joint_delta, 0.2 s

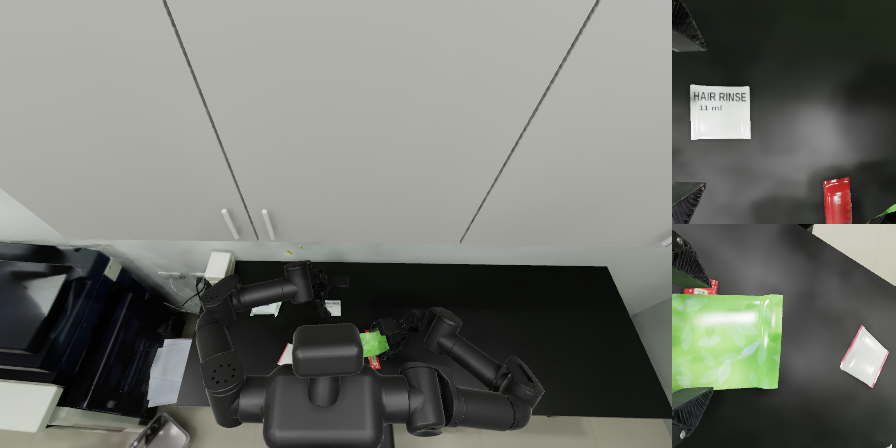R joints 6 -68 26 -126 -4 14 61, 244 -156 71, -16 56 -81, 96 27 0, 88. L joints -66 29 -83 -108 23 71 -43, 400 14 73, -2 -28 -96, -100 -1 2, 108. Camera -97 -40 1403, 55 3 -83, 2 -100 -1

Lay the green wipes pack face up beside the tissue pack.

R499548481588417403513488 L577629585456544345505500
